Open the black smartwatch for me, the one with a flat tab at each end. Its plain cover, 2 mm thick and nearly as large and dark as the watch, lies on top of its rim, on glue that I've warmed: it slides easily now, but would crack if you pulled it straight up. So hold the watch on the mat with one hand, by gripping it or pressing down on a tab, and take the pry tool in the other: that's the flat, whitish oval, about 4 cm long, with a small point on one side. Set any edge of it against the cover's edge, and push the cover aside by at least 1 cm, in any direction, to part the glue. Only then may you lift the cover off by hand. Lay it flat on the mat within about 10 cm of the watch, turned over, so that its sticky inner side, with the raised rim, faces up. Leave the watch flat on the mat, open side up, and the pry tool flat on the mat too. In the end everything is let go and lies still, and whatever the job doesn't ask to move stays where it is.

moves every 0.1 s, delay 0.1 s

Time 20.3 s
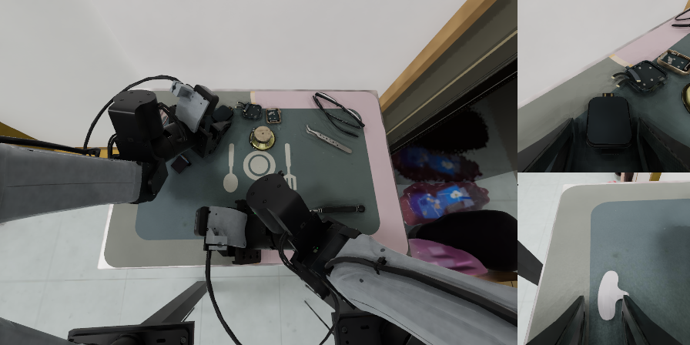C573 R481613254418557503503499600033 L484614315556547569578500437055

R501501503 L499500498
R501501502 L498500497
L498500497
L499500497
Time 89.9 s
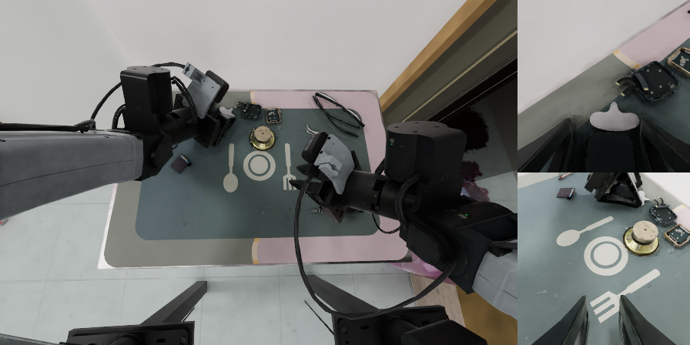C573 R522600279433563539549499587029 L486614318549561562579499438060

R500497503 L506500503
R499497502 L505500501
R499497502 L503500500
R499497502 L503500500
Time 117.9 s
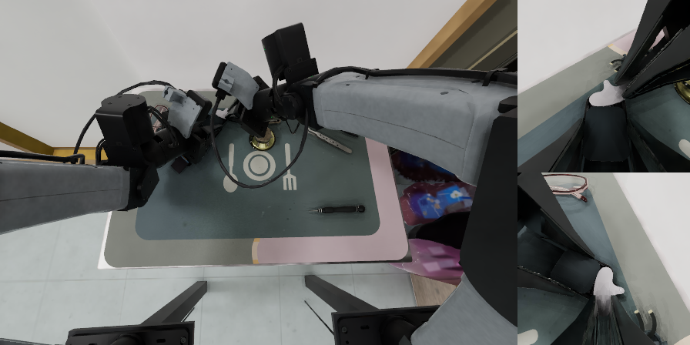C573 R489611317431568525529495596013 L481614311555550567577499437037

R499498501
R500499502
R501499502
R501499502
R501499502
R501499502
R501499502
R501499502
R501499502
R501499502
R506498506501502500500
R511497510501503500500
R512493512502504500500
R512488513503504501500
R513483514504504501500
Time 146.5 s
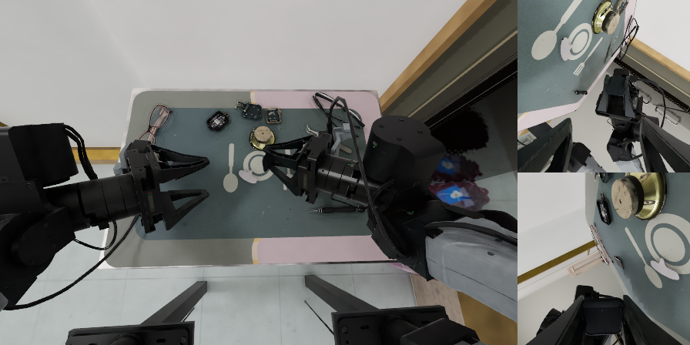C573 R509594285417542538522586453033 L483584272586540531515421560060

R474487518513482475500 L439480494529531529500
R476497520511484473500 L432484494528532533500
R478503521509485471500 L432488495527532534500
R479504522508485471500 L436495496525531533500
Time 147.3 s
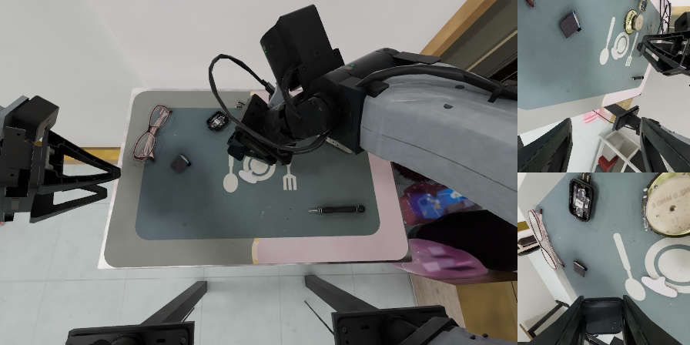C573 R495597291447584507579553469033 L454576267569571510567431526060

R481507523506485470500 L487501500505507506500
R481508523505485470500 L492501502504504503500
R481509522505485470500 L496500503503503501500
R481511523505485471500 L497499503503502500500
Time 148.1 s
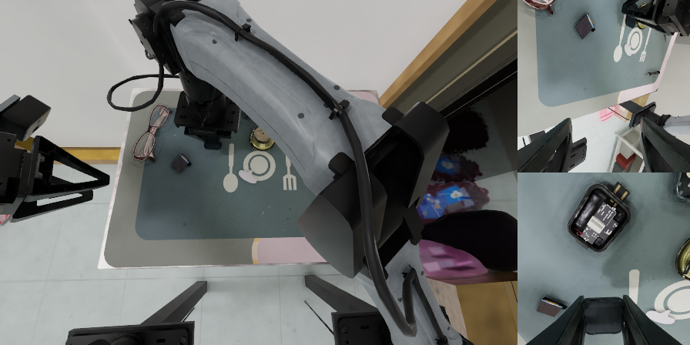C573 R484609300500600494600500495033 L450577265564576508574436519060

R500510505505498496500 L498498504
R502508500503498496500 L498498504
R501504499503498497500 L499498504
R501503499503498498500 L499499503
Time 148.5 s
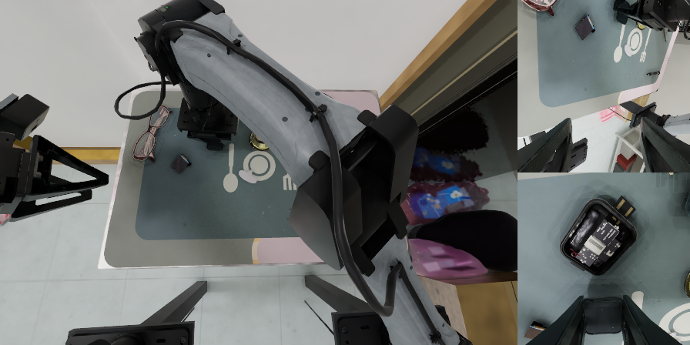C573 R484613301501600496600499496033 L450577266564576508574436518060

R500499499503499498500 L500499502
R500496499503499498500 L500499502
R500497499503499498500 L500499502
R500498499503499498500 L501499502
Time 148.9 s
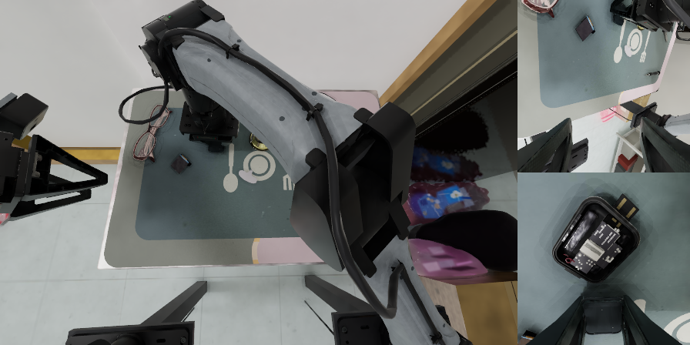C573 R484615301502600496600498496033 L449577266564576508574436518060

R500498499503499498500 L500499502
R500498499502499498500 L501499502
R500498499502499498500 L501499502
R499498499502499498500 L501499502
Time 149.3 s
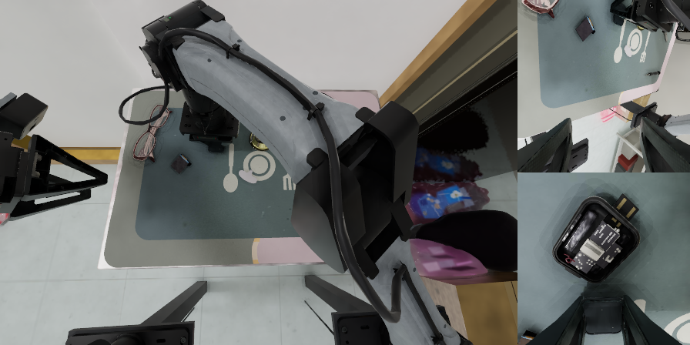C573 R484615301501600496600498496033 L449577266564576508574436518060

R500498499502499498500 L501499502
R500498499502499498500 L501499502
R500498499502499498500 L501499502
R499498499502499498500
R499498499502499498500
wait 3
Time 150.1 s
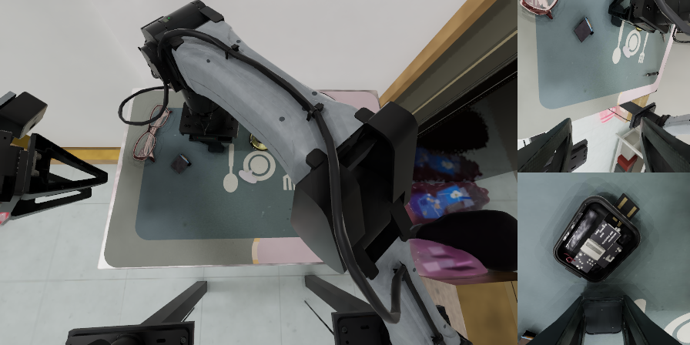C573 R484615301502600496600498496033 L450576266565576509574435517060

hold
hold
R501498501
R501498501
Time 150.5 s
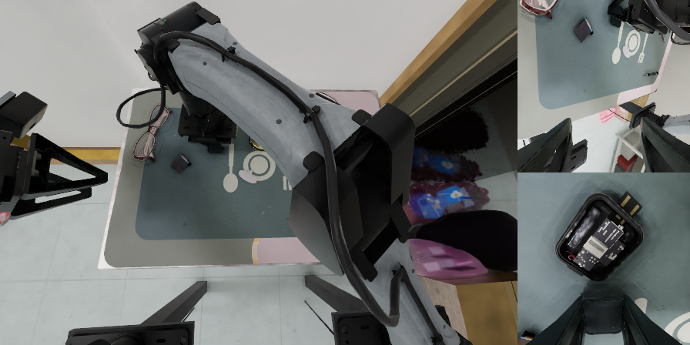C573 R484615301503600498600497497033 L450576266565576509574435517060

R500498501
hold
R500498501
hold
R500498501
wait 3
R500498501
R500499500500500500524
R499500500500500500525
R499486500500500501513
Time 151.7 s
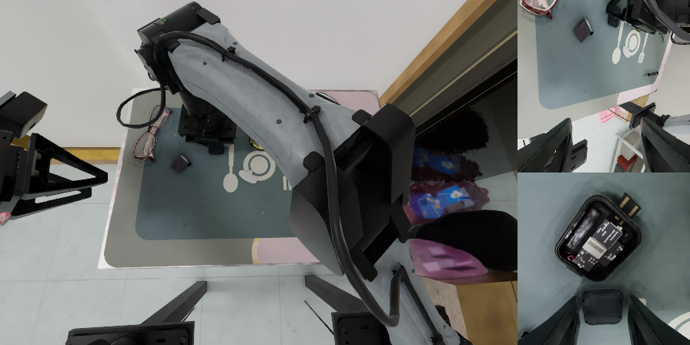C573 R484615301503600498600497497050 L450576266565576509574435517060

R499473499
R505457499
R511451499
R524460496
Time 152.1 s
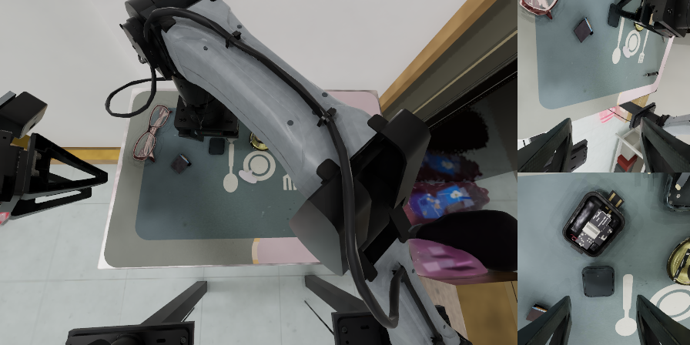C573 R486606299505600496600495497057 L450576266565576509574435517060

R529460498503500503500
R538463496503500503500
R541470495502500503500
R542477493
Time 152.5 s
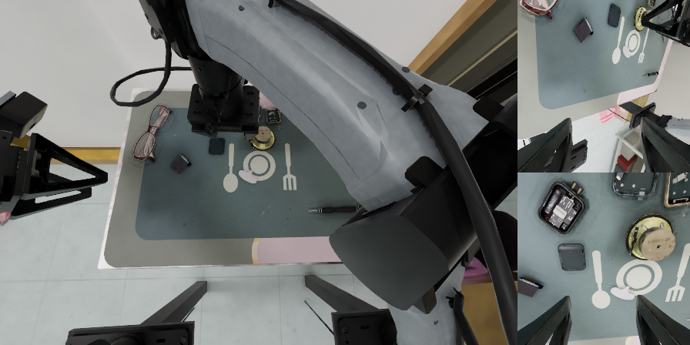C573 R495596297505600496600495497057 L450576266565576509574435517060

R542480492
R541480492
R540480492502498502500
R537481492502498502500
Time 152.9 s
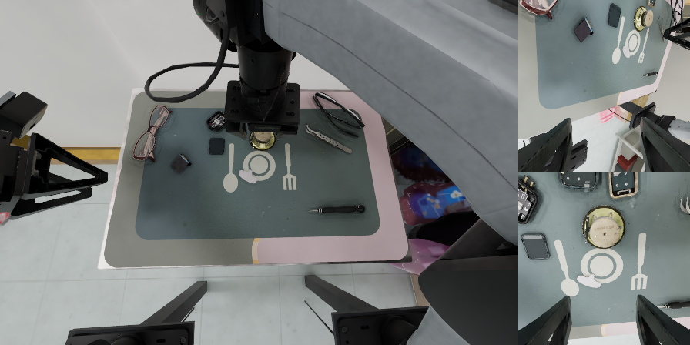C573 R509591294505600496600495496057 L450576266565576509574435517060

R528485494
R523488496
R520491496
R519491496
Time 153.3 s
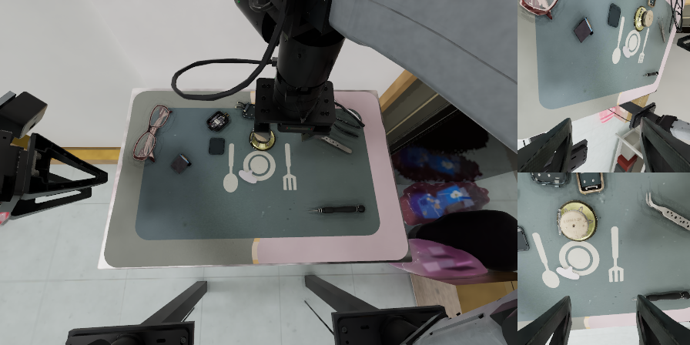C573 R518587292504600496600496497057 L450576266565576509574435517060

R516490497
R513491498
R512492498
R512493498
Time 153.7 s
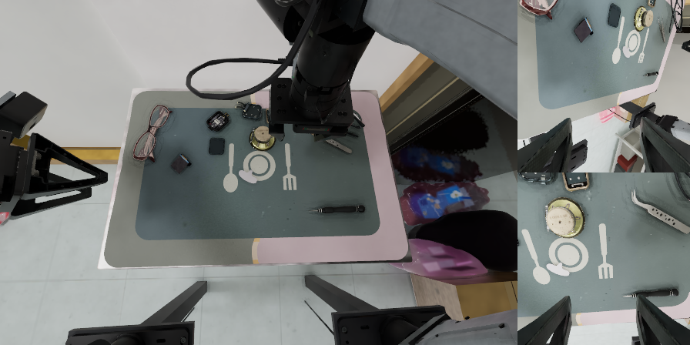C573 R523586291504600496600496497057 L450576266565576509574435517060

R512493498
R512493498
R510493498
R507494498
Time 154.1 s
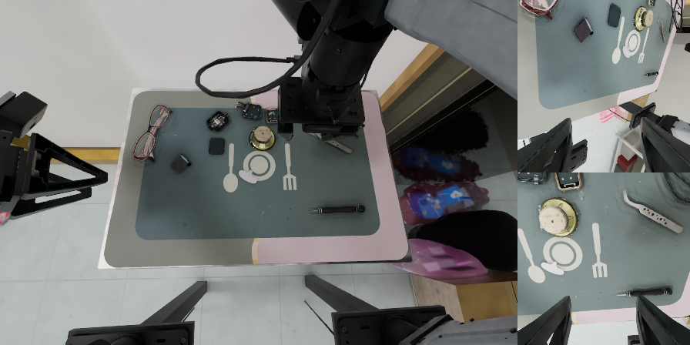C573 R525585290504600497600496497057 L450576266565576509574435517060

R505495498
R504496498
R504497498
R504496498
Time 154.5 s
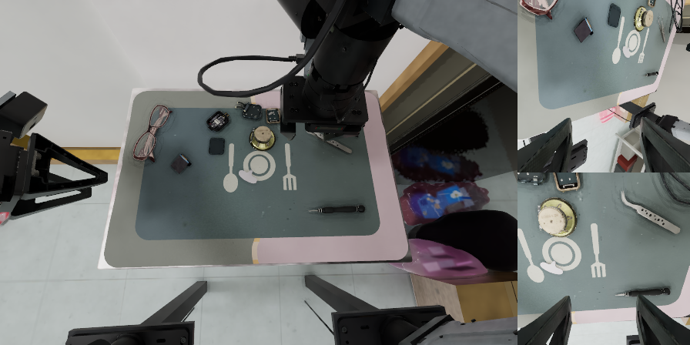C573 R526584290504600497600496498057 L450576266565576509574435517060

R503496499
R502497499
R502497499
R502497499
R502497499
R502497499
R502498499
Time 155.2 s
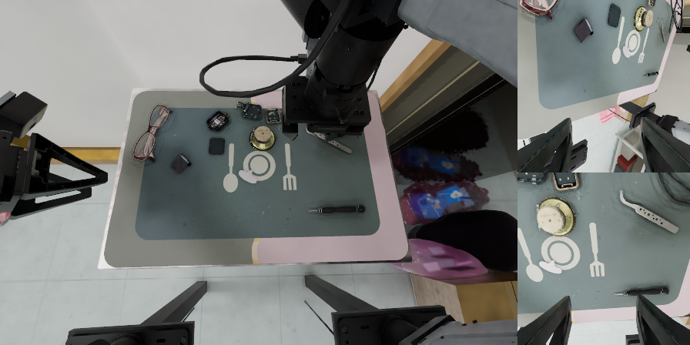C573 R526584290504600497600496498057 L450576266565576509574435517060

hold
hold
hold
hold
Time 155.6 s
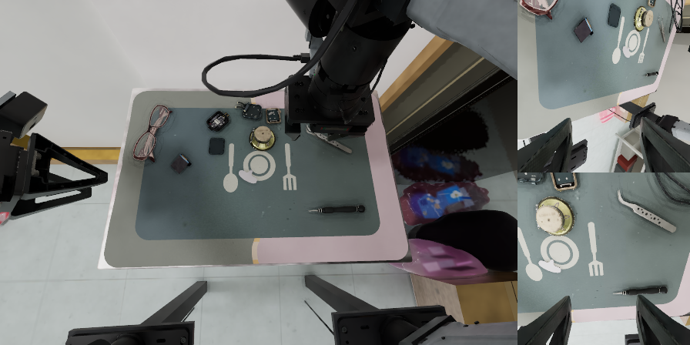C573 R527583290503600498600497498057 L450576266565576509574435517060

hold
hold
hold
hold
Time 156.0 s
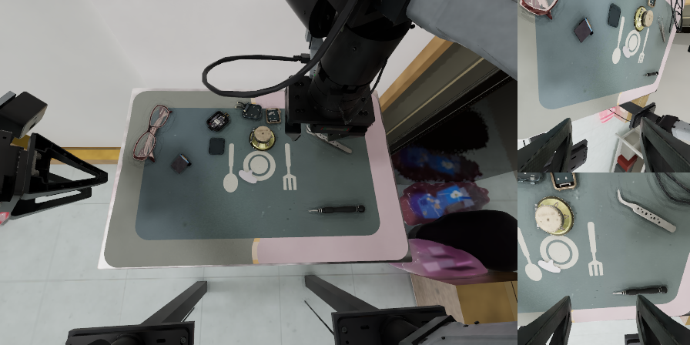C573 R527583290503600498600496498057 L450576266565576509574435517060

hold
hold
hold
hold
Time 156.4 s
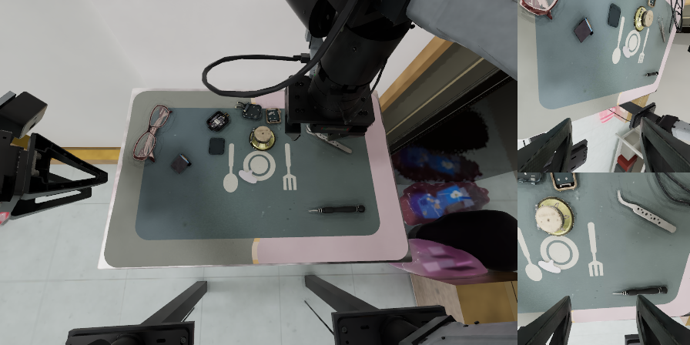C573 R527584290503600498600497498057 L450576266565576509574435517060

hold
hold
hold
hold
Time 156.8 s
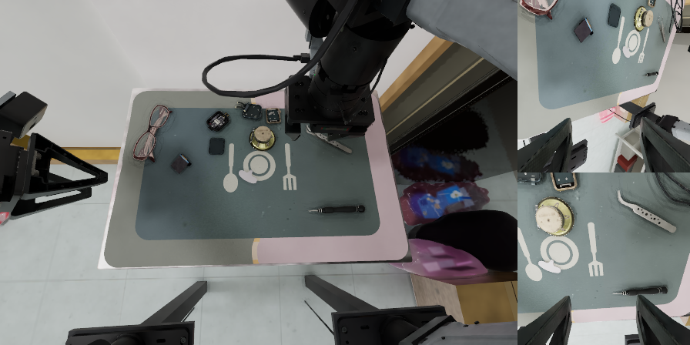C573 R527584290503600498600497498057 L450576266565576509574435517060

done
